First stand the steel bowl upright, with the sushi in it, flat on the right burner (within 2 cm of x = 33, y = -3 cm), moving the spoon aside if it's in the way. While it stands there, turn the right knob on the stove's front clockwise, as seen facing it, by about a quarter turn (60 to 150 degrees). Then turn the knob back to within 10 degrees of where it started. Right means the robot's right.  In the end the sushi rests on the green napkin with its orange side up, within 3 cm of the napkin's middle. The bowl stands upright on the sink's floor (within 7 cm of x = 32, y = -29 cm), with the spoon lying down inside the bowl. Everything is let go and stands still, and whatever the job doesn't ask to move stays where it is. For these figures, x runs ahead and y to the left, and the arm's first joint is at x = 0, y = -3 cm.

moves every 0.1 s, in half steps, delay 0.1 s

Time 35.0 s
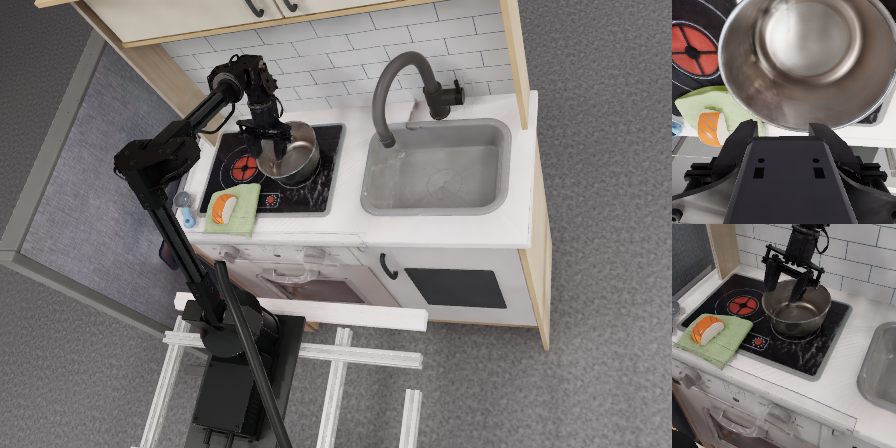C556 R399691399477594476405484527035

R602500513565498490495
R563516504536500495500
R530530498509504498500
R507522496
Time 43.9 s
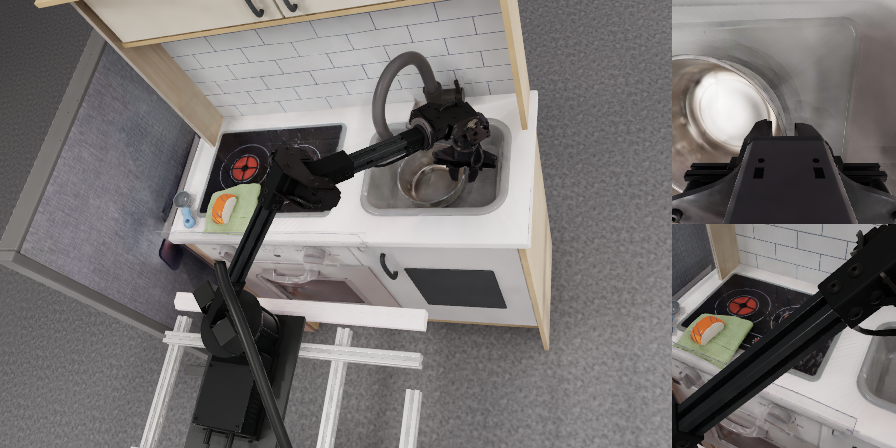C556 R472718385483598504404482522016

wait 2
R502482499500500500509
R507462498500500500509
R506436493501498498508
R500416484
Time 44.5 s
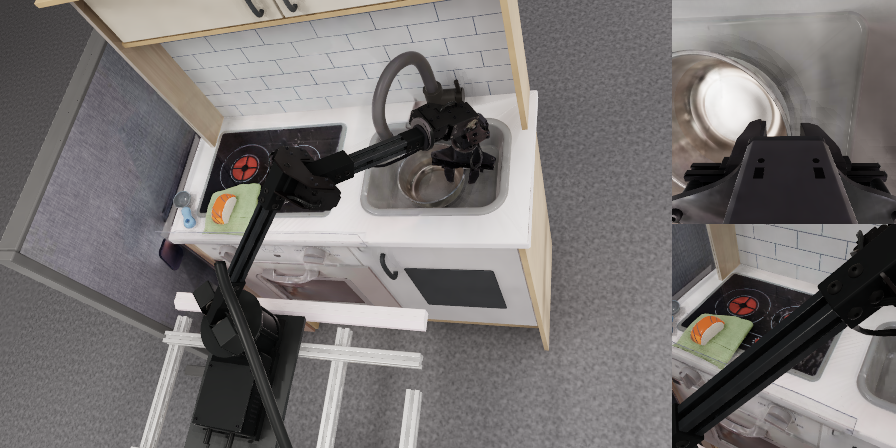C556 R471716384480598503404480522026

R466416464501488496515
R434434445501478498514
R411454452501476498512
R406460471501476496506
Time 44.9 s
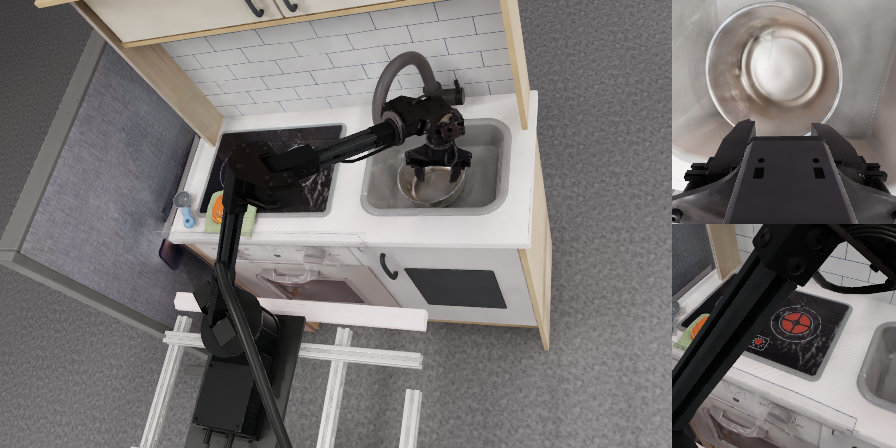C556 R459704376479598502403479511043

R393470497501472496500
R386478515501470496500
R380482522501468496500
R380482524501470498500
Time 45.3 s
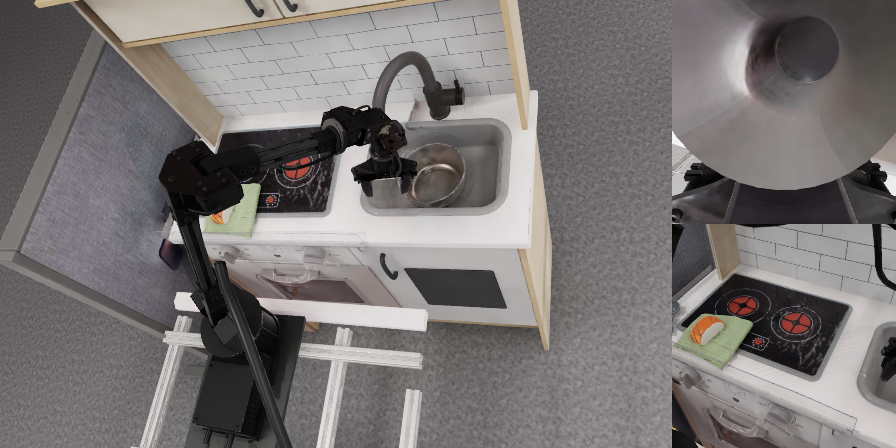C556 R437701376479598497402479494046

R380484524501470498500
R380486524502470499500
R378486524502472499500
R378486524502470499500
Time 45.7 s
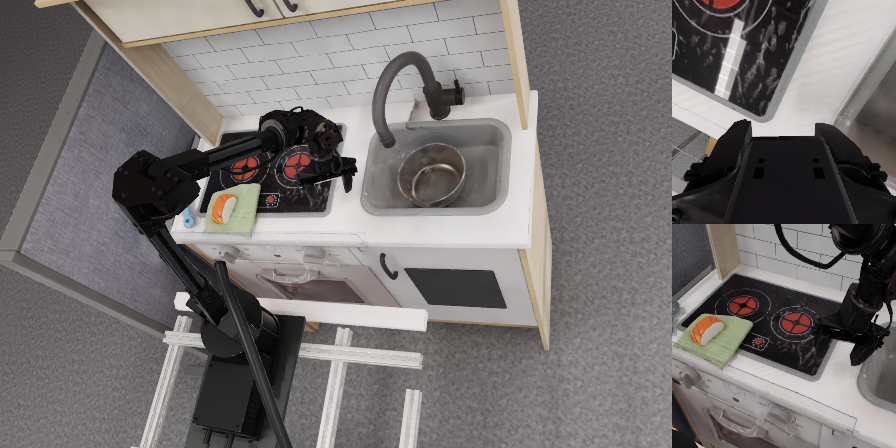C556 R413699380480598493405479476046

R376488523502470501500
R376488521504470499500
R375488521504468499500
R373488520502468501500
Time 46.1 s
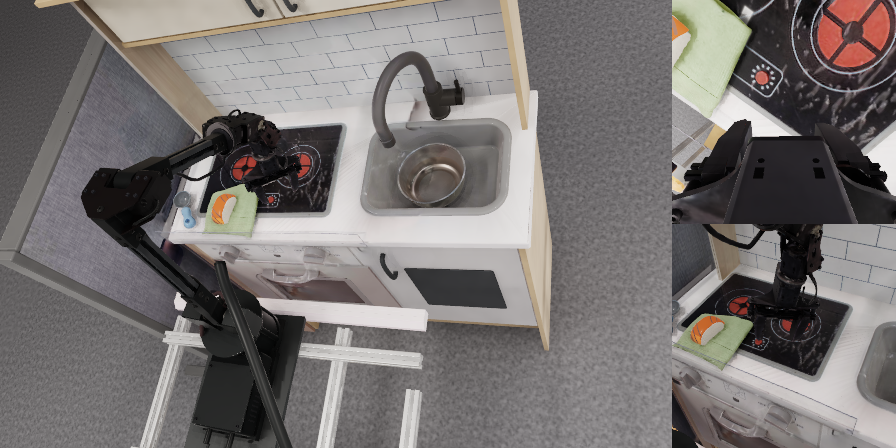C556 R389698384482598489411479459046

R373490520502468501500
R373488520502470501500
R373490518502470501500
R374492516499468502500
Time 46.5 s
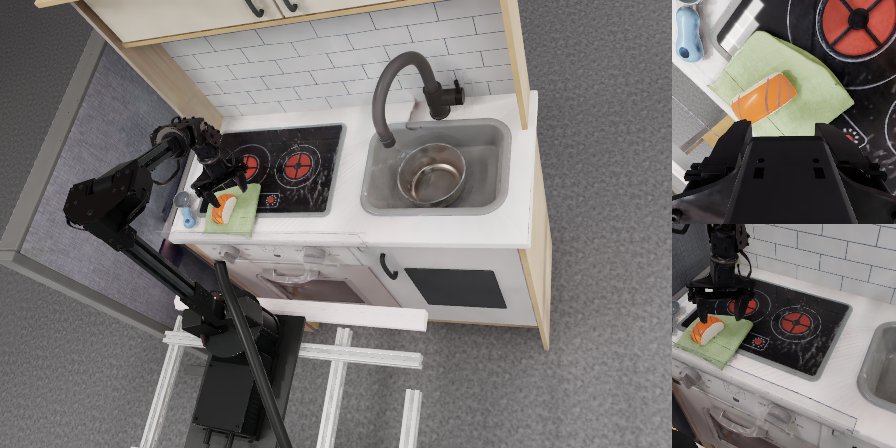C556 R365696387484598488420480443046

R379496513498468501500
R385500511498470499500
R418520503498480499500
R450538495498490499500
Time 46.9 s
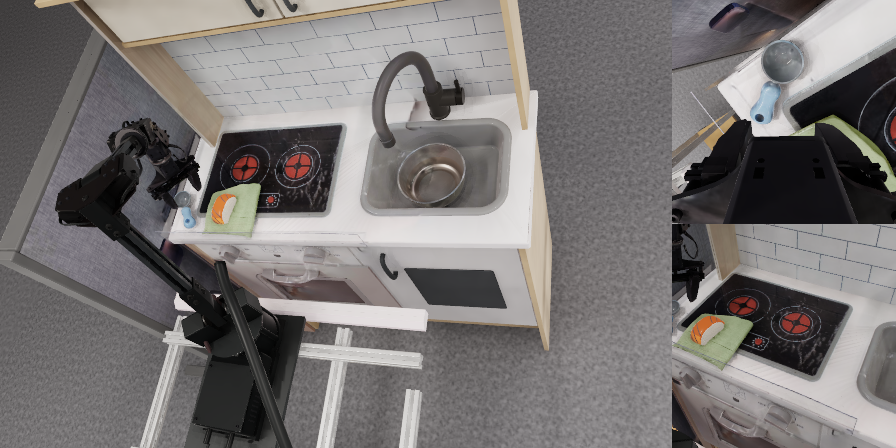C556 R344697390486598484432479429046

R476526496
R492508498
R497498503
R497496503
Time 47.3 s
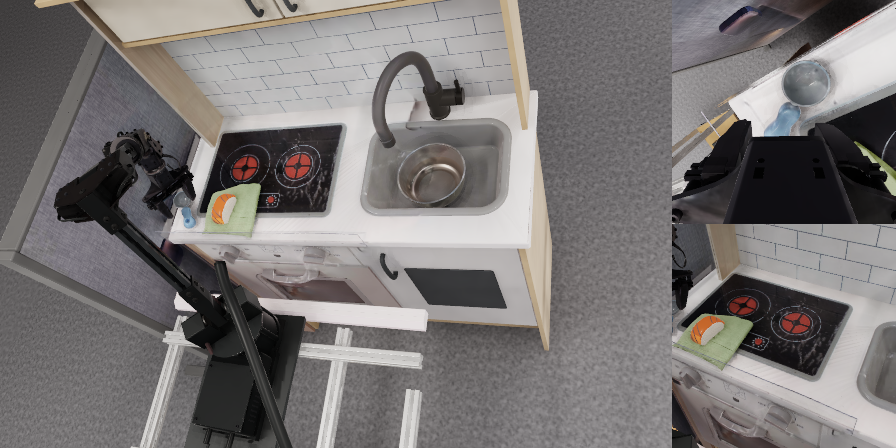C556 R342701389487598483433479429046

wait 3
R496510499505524503495
R491524496511550507495
R494528492511550507492
R499528487507542506495
R498524491503522503500
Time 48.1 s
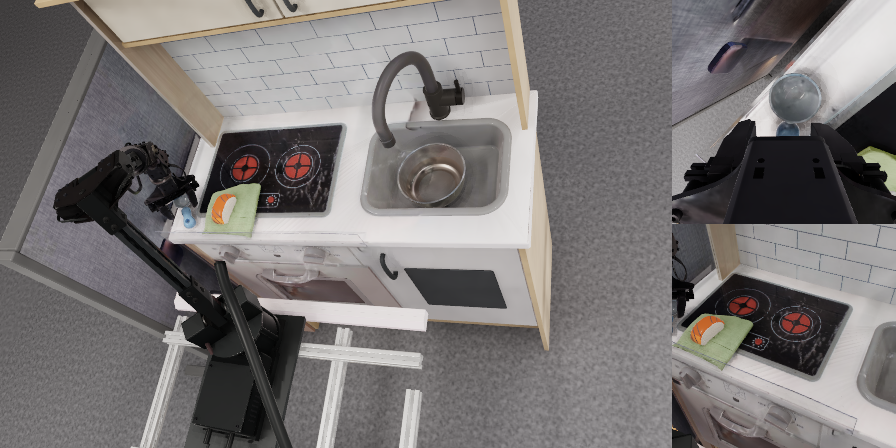C556 R340706390478598497413479456037

R502522492
R502514494500500500471
R502506494500498500471
R501504496498500499484
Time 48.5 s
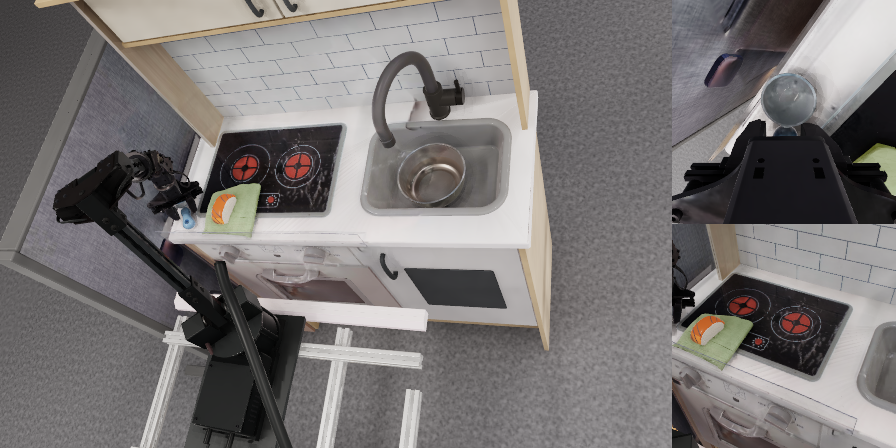C556 R340708390478597499411479459018

R499502498500498500492
R499502496500498500492
R499504498500498500492
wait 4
R502464499
R506426500
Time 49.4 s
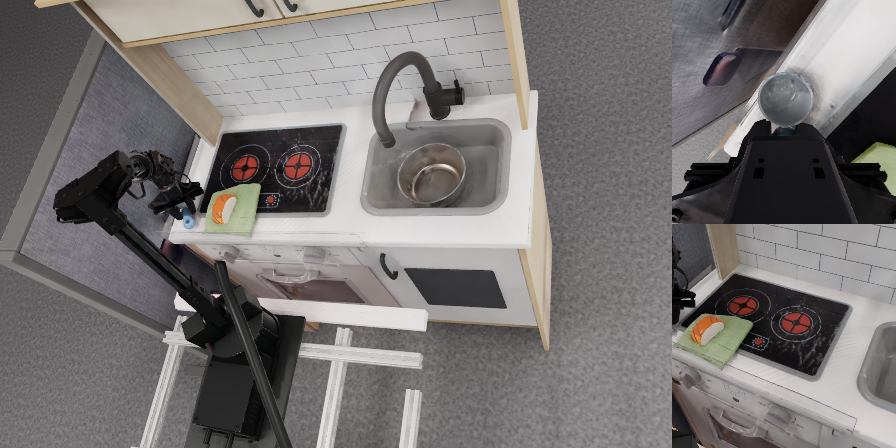C556 R341708389478597499411479459018

R523418498500496500490
R544426499
R578456496505494497490
R608484489506490493490
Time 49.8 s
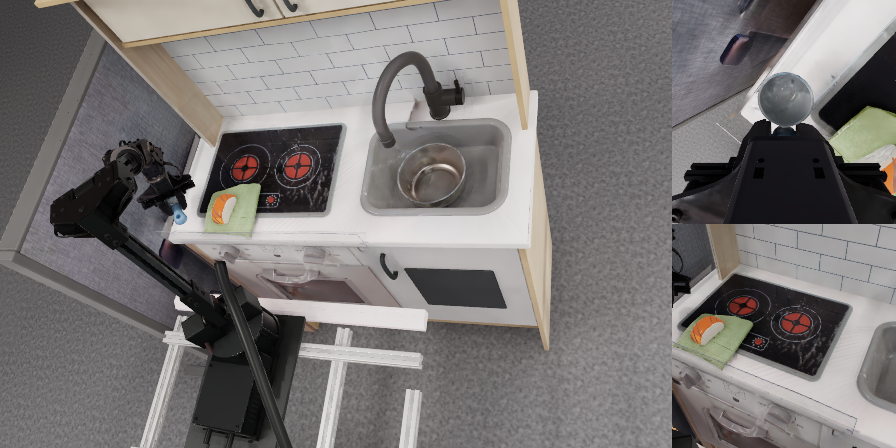C556 R346695387477597498415479452018

R622498483502492492490
R625502479502492494490
R625500479502494494490
R625500479502496492490
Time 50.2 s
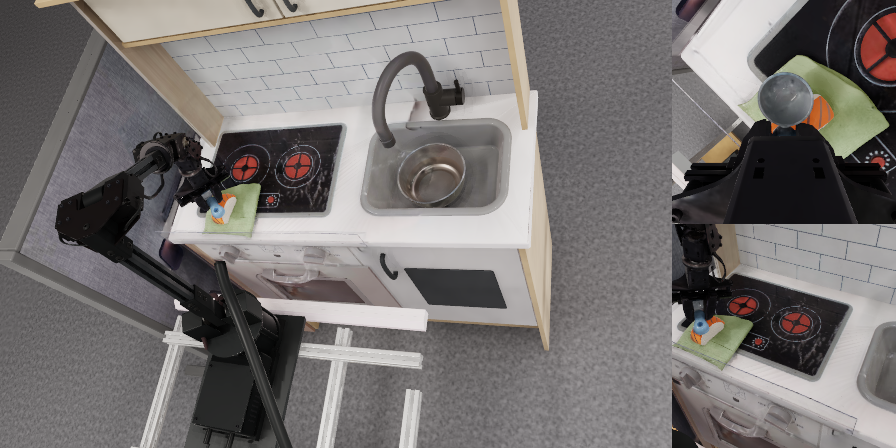C556 R368697383481598497420483442017

R624502477502494492490
R623502475500494494490
R623502475500496494490
R623502473500496494490
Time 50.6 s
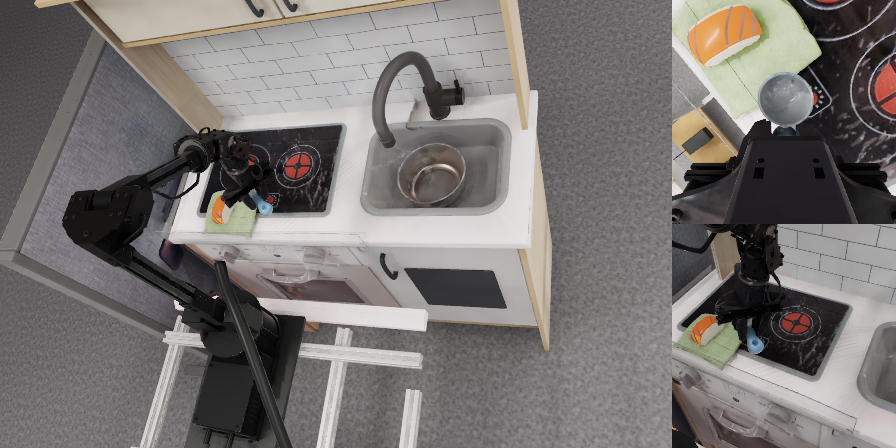C556 R390698380486599499427488433017

R622504470500496494490
R622504470500496494490
R620508468499494496490
R622506470499494496490
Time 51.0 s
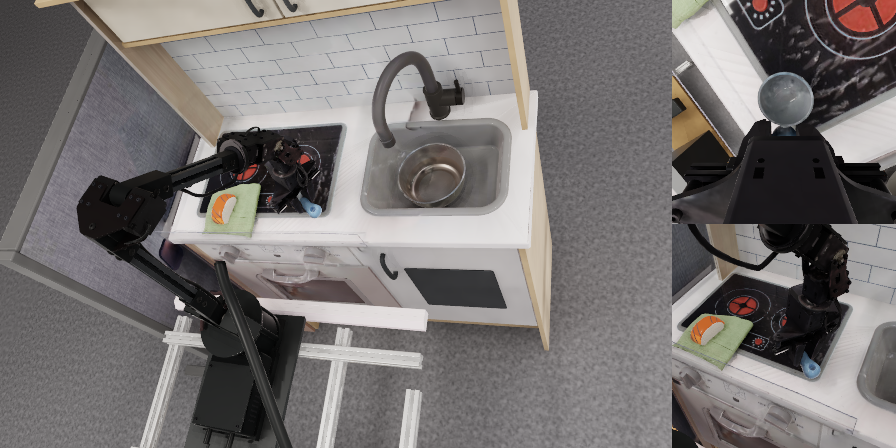C556 R412699374489599499434492425017

R622506468499494496490
R620506468499494496490
R620506470500494494490
R619508474497494495490
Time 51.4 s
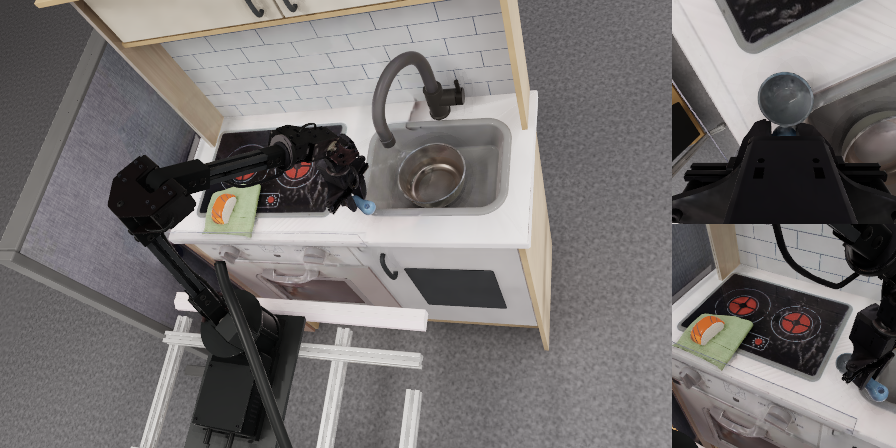C556 R435701371494600500442497419017

R604512497497492495490
R594514519499492496490
R574522549499488498490
R560526570499488498490
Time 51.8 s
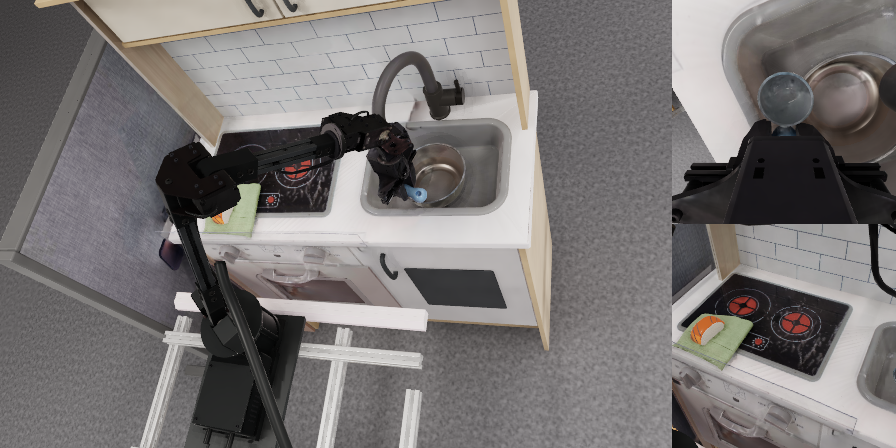C556 R454703377498600502448500415017

R540534558497490497490
R522540541496492499490
R512526516
R509508498
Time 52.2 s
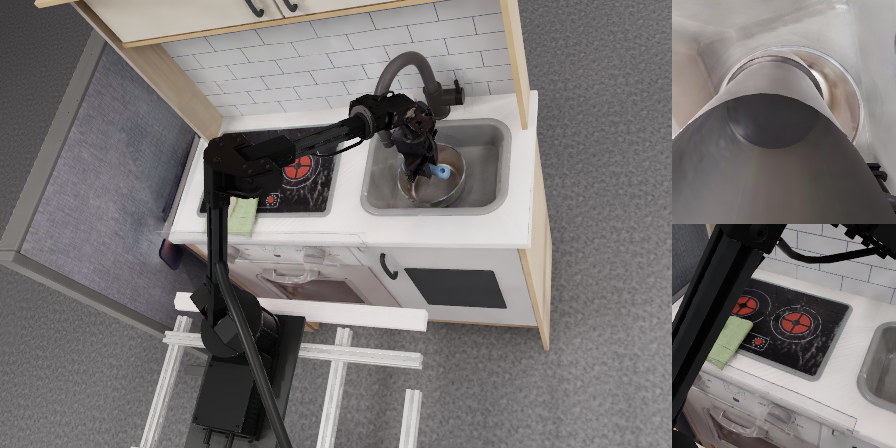C556 R459711386498600501453500412017

R506496493
R508492494
R508492494
R506494493
R503496497
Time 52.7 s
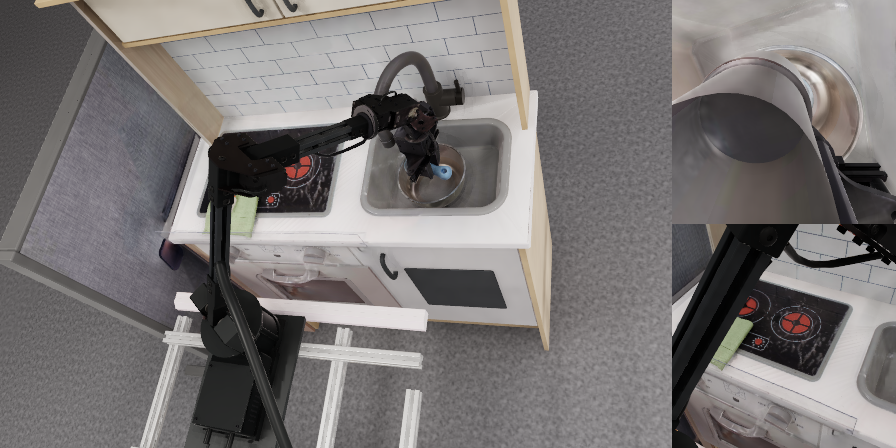C556 R460710386498600500453500412017

hold
hold
hold
R502522499
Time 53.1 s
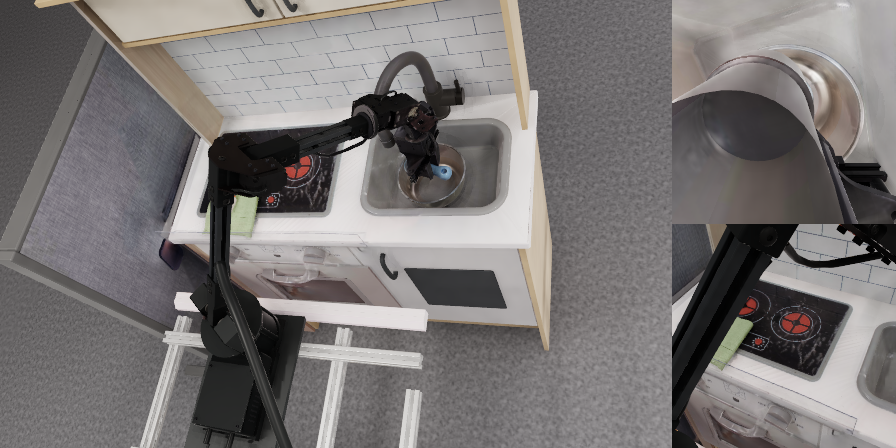C556 R460711386498600500453499411017

R504542499
R505552497
R501554496
R501544496
R501534498
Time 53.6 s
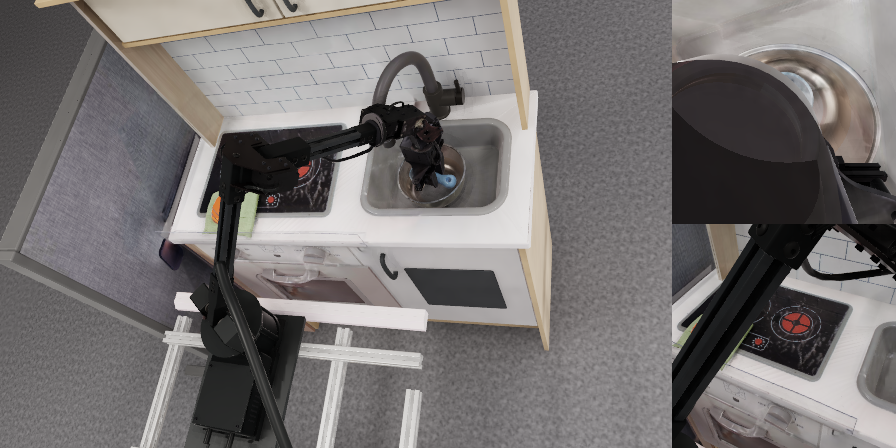C556 R460719386498600500453499412017

R501520498
R501510498
R501506498
R501504498
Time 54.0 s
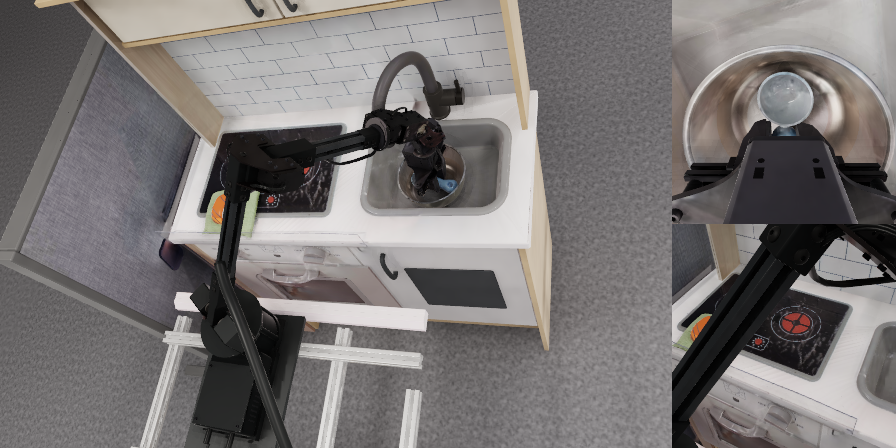C556 R460721386498600499453498412017

R502506499
R502504501
R500504500
R499504498
R501502498
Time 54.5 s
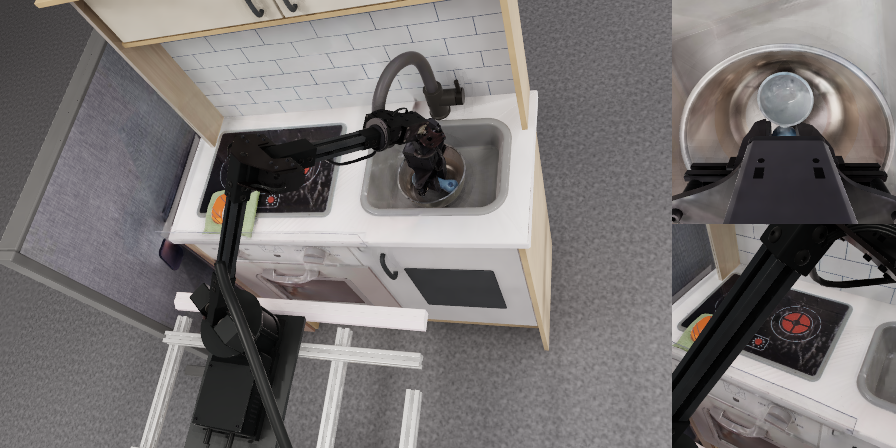C556 R460722386498600500453499411017

hold
hold
hold
hold
R500500500500500500514
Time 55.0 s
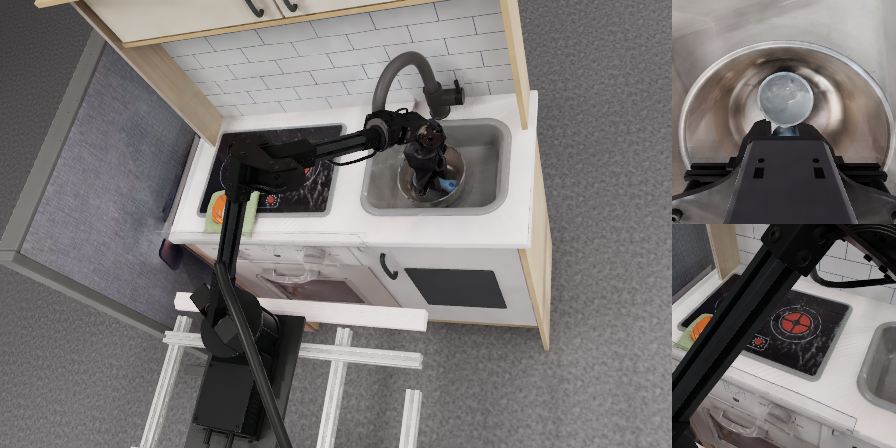C556 R461722386499600500453499412017

R501498502500498500507
hold
hold
hold
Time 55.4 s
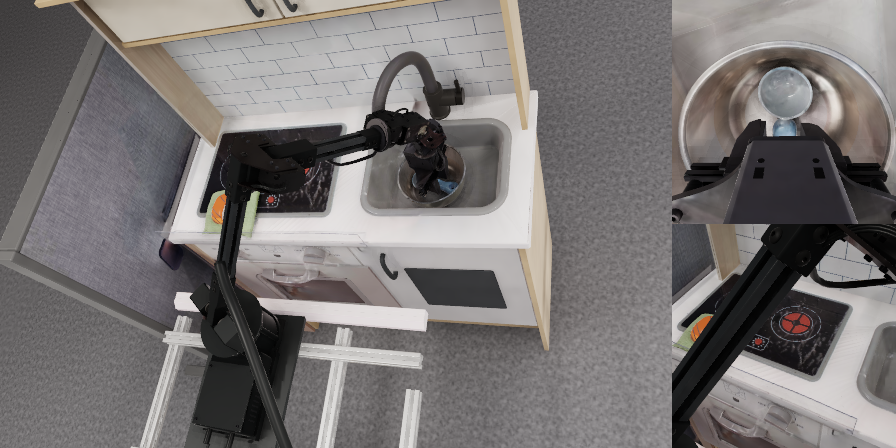C556 R461722386499600500454499411025

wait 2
R500484500500500500508
R498466499500500500508
R498438499500500500505
R500416500
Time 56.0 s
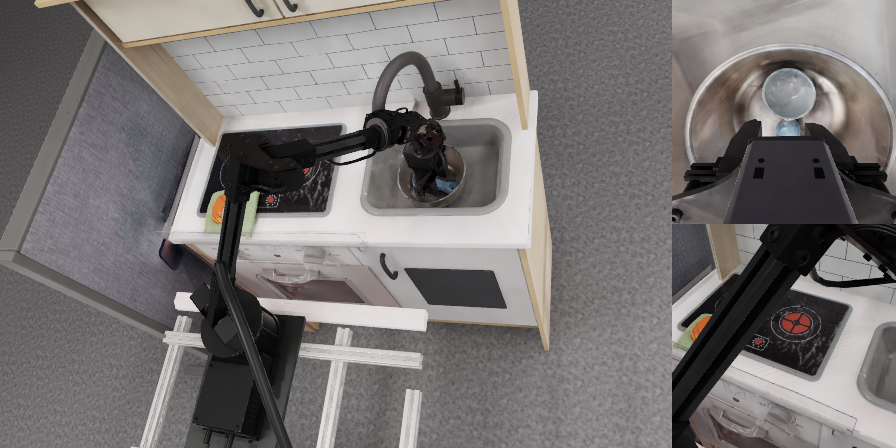C556 R460718385496600498454497411031

R492410483503500497505
R483416464503500497505
R462424442503502497513
R443434425501502498511
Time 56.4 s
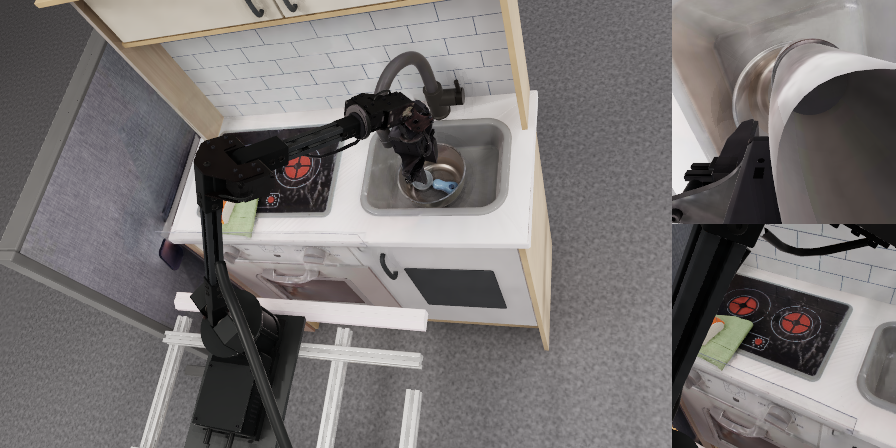C556 R456703379497600500454499411040

R420444442501500498508
R406452465
R392458486503500495505
R383462498503498495500
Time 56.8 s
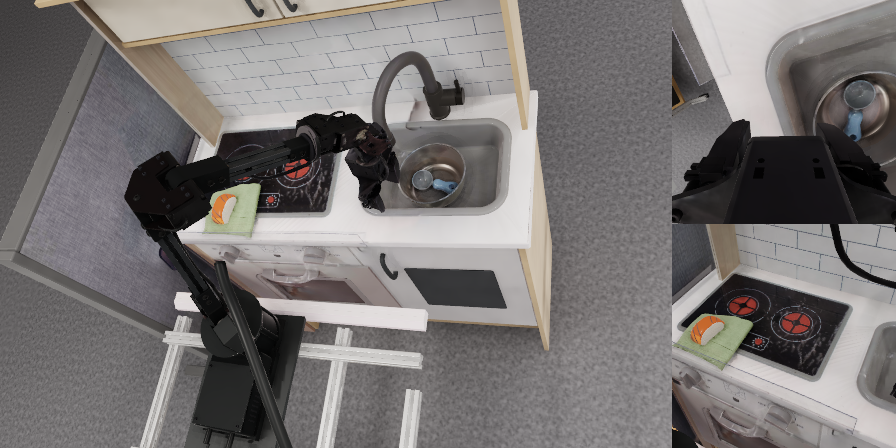C556 R438694369496600499452497412049

R427476503503494497500
R476488506503494497500
R497496503
hold
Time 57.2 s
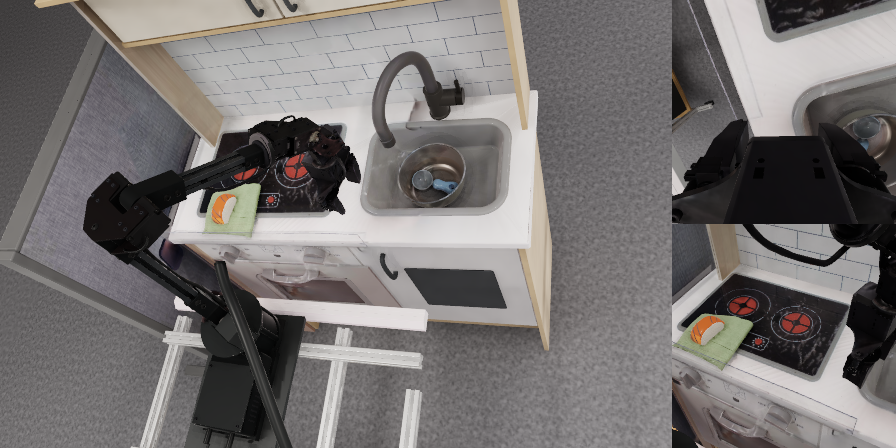C556 R429691370498600500455499411051

hold
hold
hold
hold
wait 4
